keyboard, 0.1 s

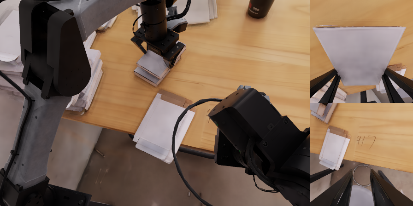R 111 452 140, -9 89 44, 99 15 -9, 40. L -38 500 411, 0 100 -4, 77 -2 -63, 86. Camera 558, -9 88 46, 100 10 0

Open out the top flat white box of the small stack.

R> d1 f2 w1 k1 e1 x1 L> x3
